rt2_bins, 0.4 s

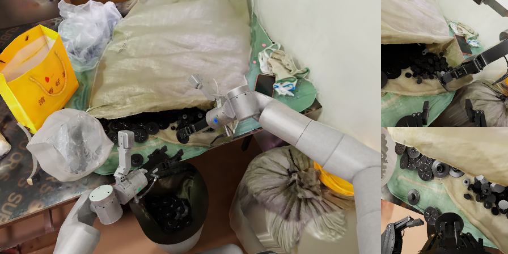R 522 -89 98, 25 55 -79, 26 -83 -49, 15. L 474 -27 99, 53 -78 -34, -62 -62 48, 62. Camera 116 19 876, 48 -15 -87, -29 -96 0

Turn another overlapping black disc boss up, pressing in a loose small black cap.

0 121 141 112 75 128 148 255 124 157 109 177 100 119 28
